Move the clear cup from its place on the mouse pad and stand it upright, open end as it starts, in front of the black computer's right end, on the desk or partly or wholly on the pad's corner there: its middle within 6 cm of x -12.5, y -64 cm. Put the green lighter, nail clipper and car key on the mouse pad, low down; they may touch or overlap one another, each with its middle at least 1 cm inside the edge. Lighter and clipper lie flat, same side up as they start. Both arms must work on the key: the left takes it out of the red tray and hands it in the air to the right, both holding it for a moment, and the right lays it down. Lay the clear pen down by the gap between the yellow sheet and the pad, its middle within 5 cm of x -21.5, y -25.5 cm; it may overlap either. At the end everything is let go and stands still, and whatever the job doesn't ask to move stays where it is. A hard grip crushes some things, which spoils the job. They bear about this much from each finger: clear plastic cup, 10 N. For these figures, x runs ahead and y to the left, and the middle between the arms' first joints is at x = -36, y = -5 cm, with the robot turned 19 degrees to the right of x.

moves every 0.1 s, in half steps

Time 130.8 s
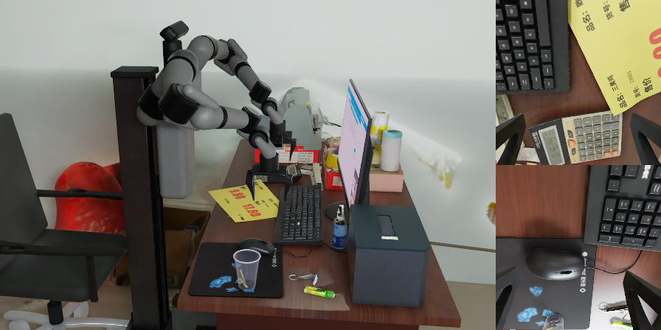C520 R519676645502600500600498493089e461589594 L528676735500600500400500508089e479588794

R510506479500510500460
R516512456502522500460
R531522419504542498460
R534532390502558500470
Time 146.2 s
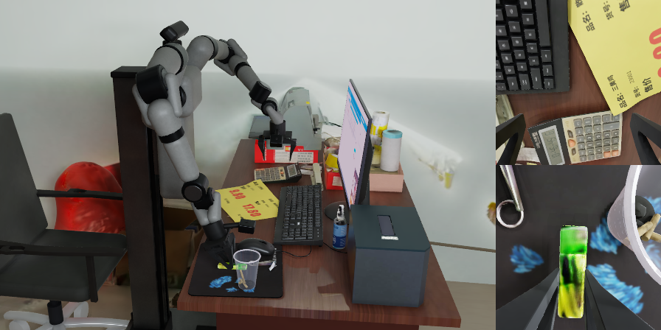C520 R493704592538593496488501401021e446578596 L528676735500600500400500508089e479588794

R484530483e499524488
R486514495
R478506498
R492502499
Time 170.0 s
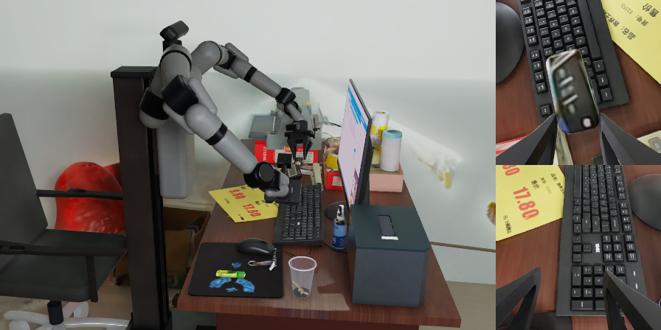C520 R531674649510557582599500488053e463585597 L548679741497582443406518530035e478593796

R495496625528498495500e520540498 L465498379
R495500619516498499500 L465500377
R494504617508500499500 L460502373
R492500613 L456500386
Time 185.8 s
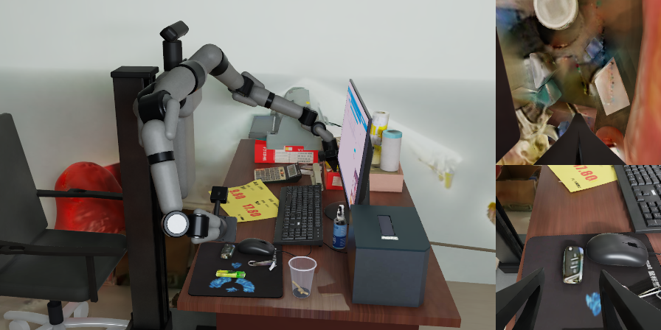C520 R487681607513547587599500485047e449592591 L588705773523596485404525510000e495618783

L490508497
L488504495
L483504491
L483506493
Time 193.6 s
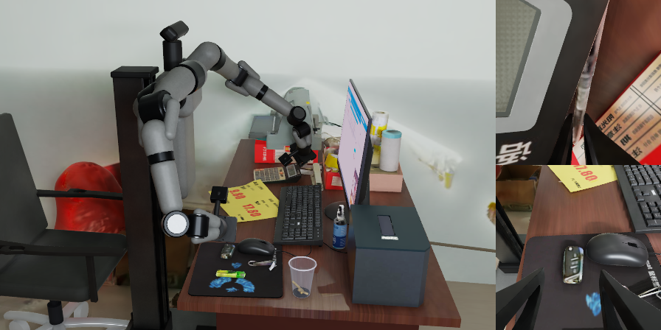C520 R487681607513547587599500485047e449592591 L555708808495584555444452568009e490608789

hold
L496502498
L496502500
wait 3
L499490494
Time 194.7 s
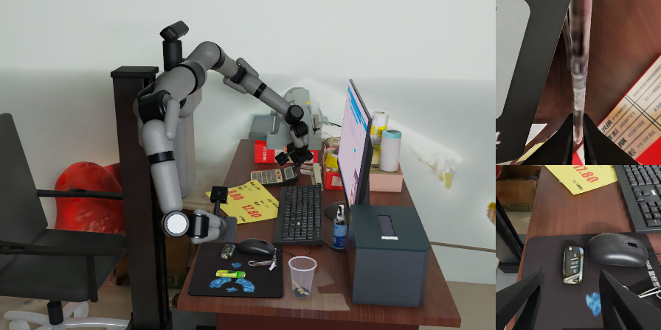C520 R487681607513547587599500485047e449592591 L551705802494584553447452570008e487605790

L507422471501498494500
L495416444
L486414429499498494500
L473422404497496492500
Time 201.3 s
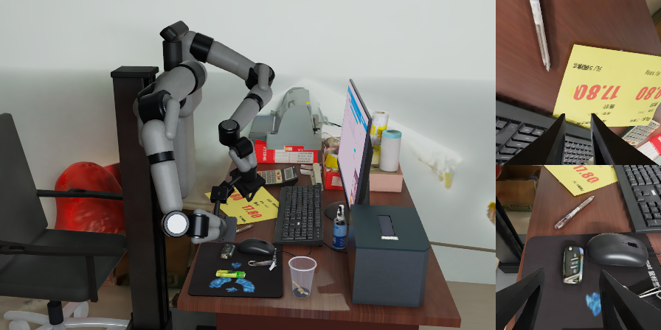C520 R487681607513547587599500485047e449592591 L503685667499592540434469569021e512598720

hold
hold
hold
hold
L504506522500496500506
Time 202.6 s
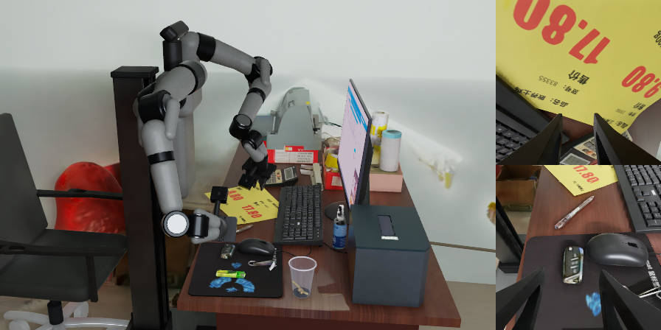C520 R487681607513547587599500485047e449592591 L512692708498594535410483541026e510598755

L530528630497464486500
L534532629497462484500
L537536625494462482500
L532546614495462486500
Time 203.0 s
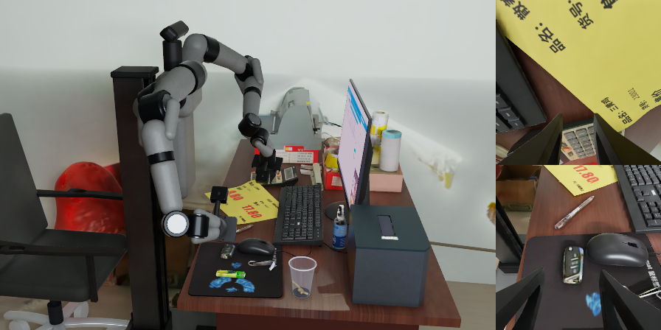C520 R487681607513547587599500485047e449592591 L520697733500595532401494515026e500602775

L527554602495464488500
L514556569497476492500
L502556548500488496500
L494538521
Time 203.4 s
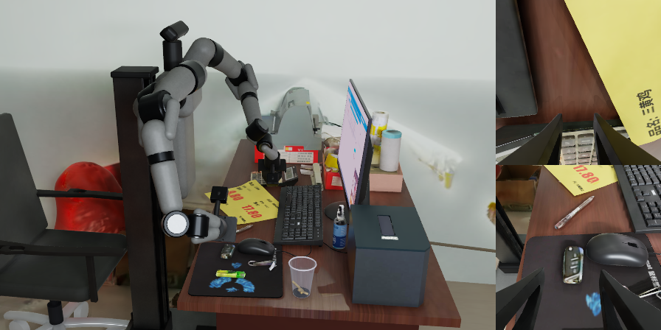C520 R487681607513547587599500485047e449592591 L523706745500595531400500500026e493607783

L498518502
L502506496
L504504498
L504504498
L504504498
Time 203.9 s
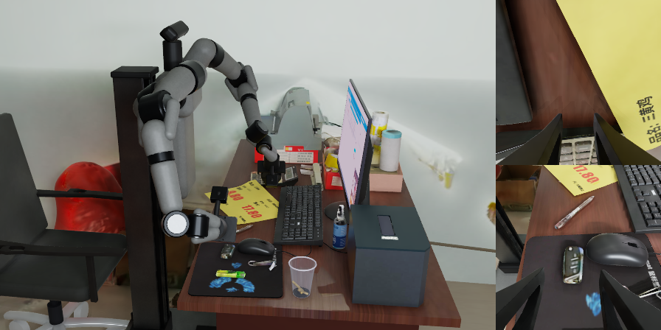C520 R487681607513547587599500485047e449592591 L523707745500595531400500500026e492608783

L504502500
hold
hold
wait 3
L499504510
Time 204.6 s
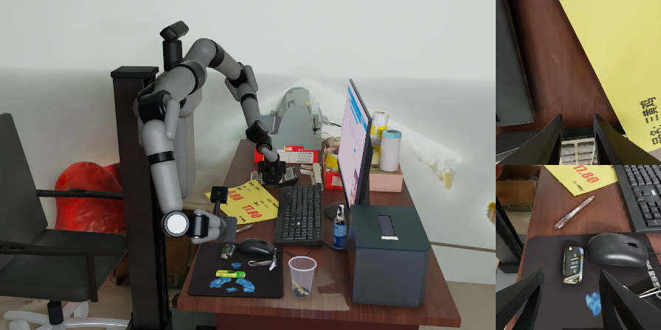C520 R487681607513547587599500485047e449592591 L524707745500595530400500501026e492608784

L500506520
L501504528
L503502532
L506500528500496500500
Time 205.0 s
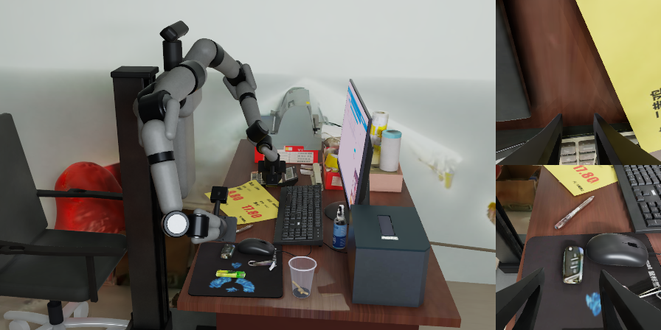C520 R487681607513547587599500485047e449592591 L524708749500595530400500501026e490607785

L509500529
L507500530
L502500526
L502500522
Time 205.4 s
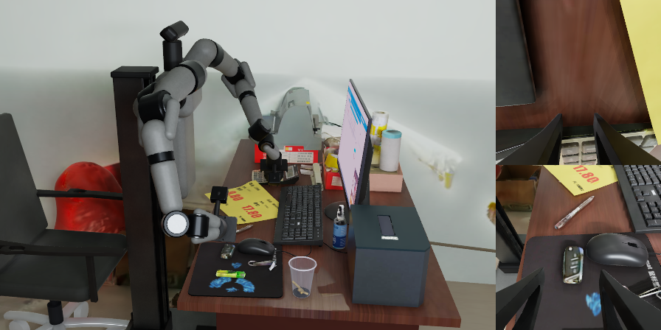C520 R487681607513547587599500485047e449592591 L526708753500595530400500500026e489606787

L501498514
L501498512
L503498512
L503498516
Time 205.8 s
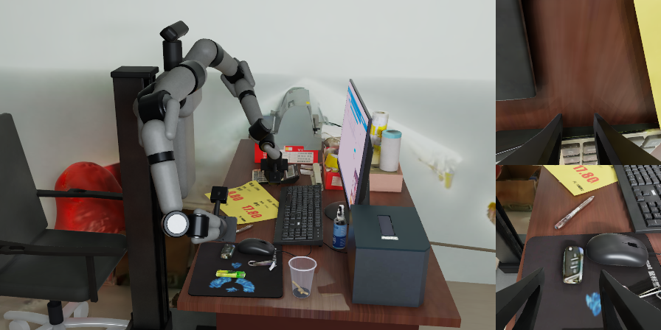C520 R487681607513547587599500485047e449592591 L526708755500596530400500500026e488605788

L502498518502496502500
L501498516
L501498510
L498498504
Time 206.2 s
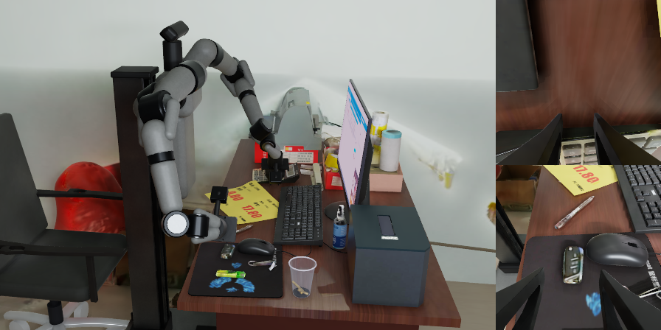C520 R487681607513547587599500485047e449592591 L527708757500595530400501500026e488605788

L496498504
L496498504
L496498504
L496498502
hold
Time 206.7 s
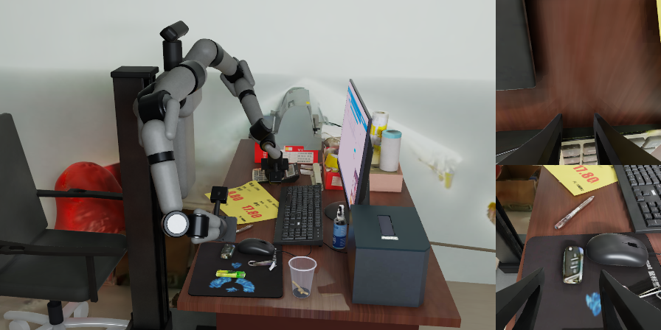C520 R487681607513547587599500485047e449592591 L527708757500595530400500499026e488604788

hold
hold
L499488492
L499476484
L500464478
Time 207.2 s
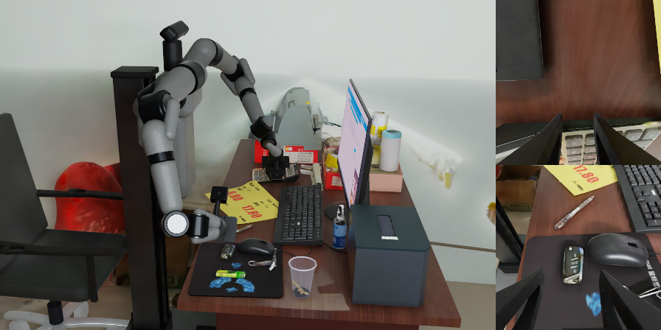C520 R487681607513547587599500485047e449592591 L527705756500595531400500498026e488603788

L496460476
L496452478
L496442476
L492432481
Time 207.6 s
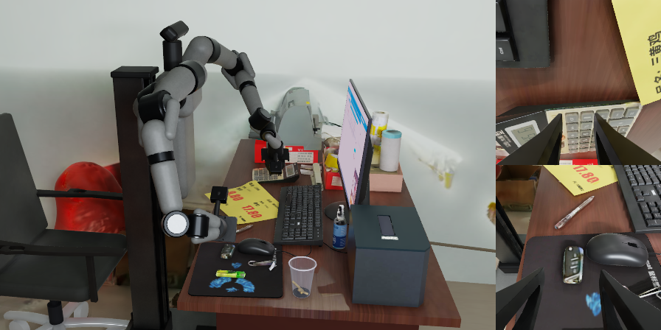C520 R487681607513547587599500485047e449592591 L526695752499595530400500499026e488597788

L489426485
L489434491
L493446493
L494472497
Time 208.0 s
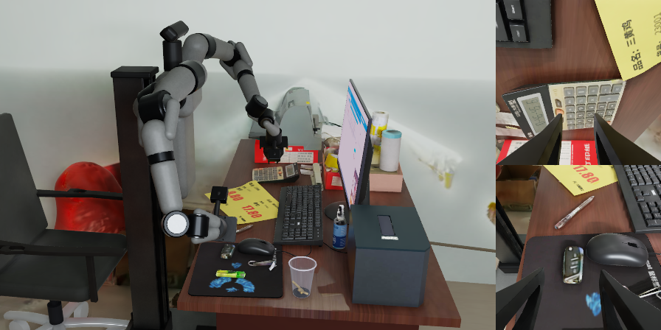C520 R487681607513547587599500485047e449592591 L525684750500595530400500499026e486589788

L494490499
L494500499
L494502499
L494500499
L496500498
L496500498
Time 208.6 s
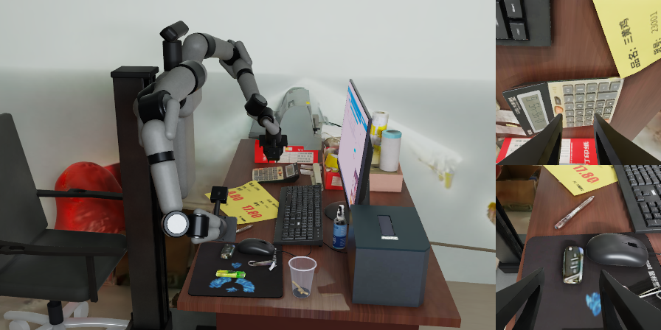C520 R487681607513547587599500485047e449592591 L525683750500595530400500499026e486588788

hold
hold
hold
hold
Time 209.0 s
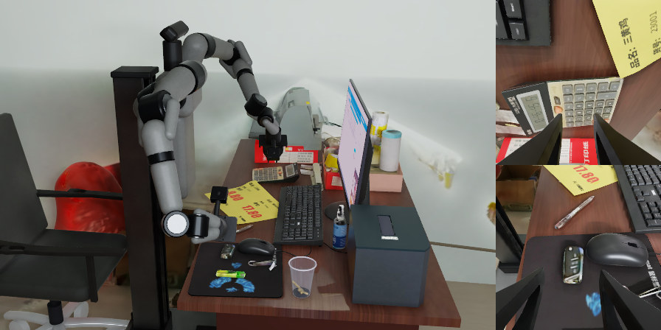C520 R487681607513547587599500485047e449592591 L524683750500595530400500499026e486588788

hold
hold
hold
hold
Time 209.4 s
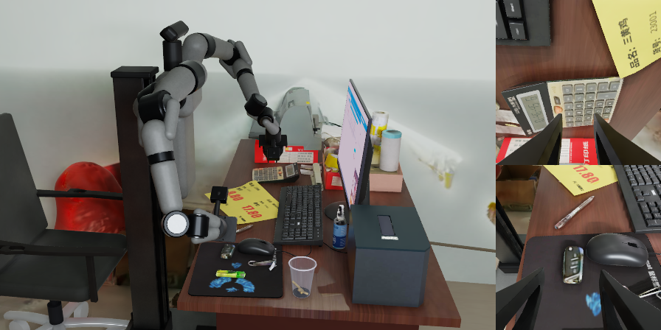C520 R487681607513547587599500485047e449592591 L524683750500595530400500499026e486588788

hold
hold
hold
hold
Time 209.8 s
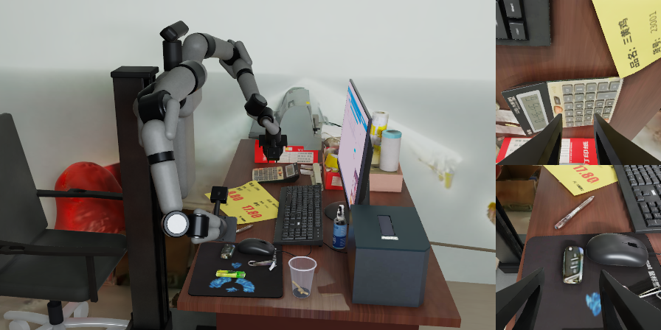C520 R487681607513547587599500485047e449592591 L524683750500595530400500499026e486588788

done
